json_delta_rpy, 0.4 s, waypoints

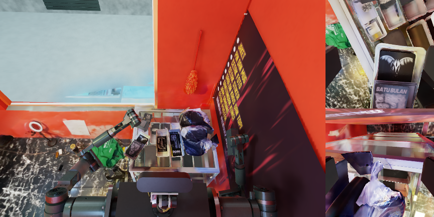R 426 -425 125, 31 0 -95, -95 1 -31, 80. L 544 148 120, 20 -9 -97, -41 -91 0, 80. Camera -100 19 1291, 57 -2 -82, 0 -100 3

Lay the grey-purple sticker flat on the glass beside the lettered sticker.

{"right": {"position": {"x": 0.0, "y": 0.0, "z": -2.0}}, "left": {"position": {"x": -40.0, "y": 9.9, "z": 30.0}, "rotation": {"roll": -0.1, "pitch": -0.1, "yaw": -0.7}}}
